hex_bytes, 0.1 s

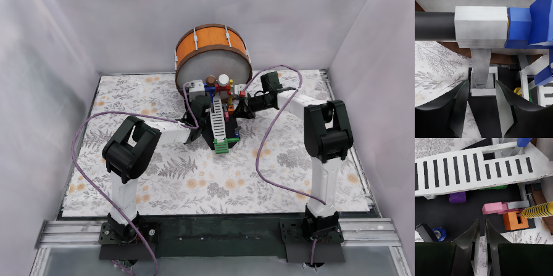R 96 781 576, -87 48 10, 4 -12 99, 5. L -61 764 610, -9 34 94, 99 -1 10, 35. Camera 853, -2 86 51, 100 2 0

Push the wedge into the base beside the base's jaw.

80C8017DF8098067F5F498028037DD800800800980
